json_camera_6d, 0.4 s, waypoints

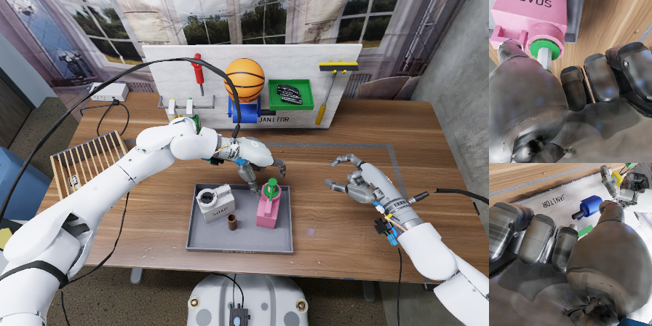R 231 30 710, -73 0 68, -43 77 -47, 47, tips -61 -131 236, -58 -188 238, -27 -138 139, -6 -140 136, 14 -147 129. L 66 58 783, 18 67 72, 74 -58 35, 80, tips -71 110 238, -73 206 238, -27 136 142, -7 138 139, 12 145 130. Camera 853, -1 -52 -85
{"right": {"position": [0.231, 0.030, 0.710], "rotation": [0.529, 0.633, 0.565, -0.428, 0.774, -0.466], "gripper": 0.047, "thumb": [-0.061, -0.131, 0.236], "index": [-0.058, -0.188, 0.238], "middle": [-0.027, -0.138, 0.139], "ring": [-0.006, -0.140, 0.136], "little": [0.014, -0.147, 0.129]}, "left": {"position": [0.066, 0.058, 0.783], "rotation": [-0.650, -0.470, 0.598, 0.738, -0.578, 0.348], "gripper": 0.080, "thumb": [-0.071, 0.110, 0.238], "index": [-0.073, 0.206, 0.238], "middle": [-0.027, 0.136, 0.142], "ring": [-0.007, 0.138, 0.139], "little": [0.012, 0.145, 0.130]}}

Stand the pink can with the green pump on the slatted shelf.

{"right": {"position": [0.231, 0.030, 0.710], "rotation": [0.529, 0.633, 0.564, -0.428, 0.774, -0.467], "gripper": 0.050, "thumb": [-0.061, -0.131, 0.236], "index": [-0.057, -0.187, 0.238], "middle": [-0.027, -0.138, 0.139], "ring": [-0.006, -0.140, 0.136], "little": [0.014, -0.147, 0.129]}, "left": {"position": [0.074, 0.088, 0.817], "rotation": [-0.652, -0.468, 0.597, 0.736, -0.580, 0.349], "gripper": 0.082, "thumb": [-0.071, 0.110, 0.238], "index": [-0.073, 0.206, 0.238], "middle": [-0.027, 0.136, 0.142], "ring": [-0.007, 0.138, 0.139], "little": [0.012, 0.145, 0.130]}}
